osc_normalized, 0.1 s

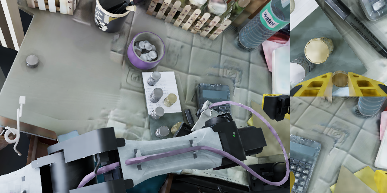R 196 -348 153, 65 14 -75, 23 -97 2, 93. L 100 -110 49, 23 -12 -97, -54 -84 -3, 18. Camera 4 192 722, 30 -29 -91, -9 -96 27

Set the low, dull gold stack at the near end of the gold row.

[-0.001, -0.013, -0.001, 0.000, 0.000, 0.000, -1.00, 0.000, 0.001, -0.002, 0.000, 0.000, 0.000, 1.00]
